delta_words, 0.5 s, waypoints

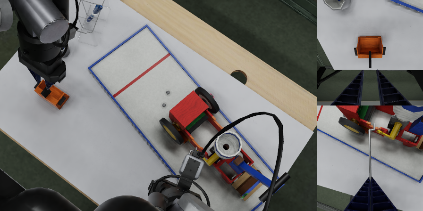R 39 1070 63, 2 93 36, 91 13 -39, 4. L -286 1075 326, -15 97 -21, 83 0 -56, 29. Camera 1197, 0 97 24, 100 0 0

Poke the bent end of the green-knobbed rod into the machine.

R left 1 down 30 near 6 tipnear 2 cw 3 tipright 1 close 4 L right 0 tipaway 0 open 1
